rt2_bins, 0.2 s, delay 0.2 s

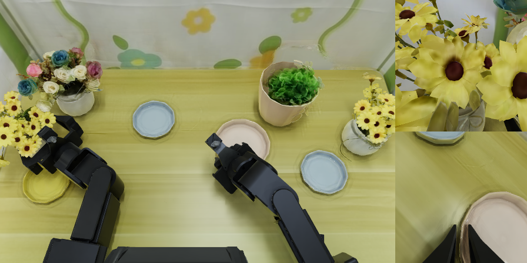R 404 -71 18, 60 36 -71, 68 -69 23, 15. L 449 367 63, 57 82 1, 82 -57 1, 99. Camera 83 -13 757, 47 0 -88, 0 -100 0

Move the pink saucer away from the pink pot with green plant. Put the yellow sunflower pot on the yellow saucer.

0 128 128 128 128 128 128 238 128 128 128 128 128 128 0
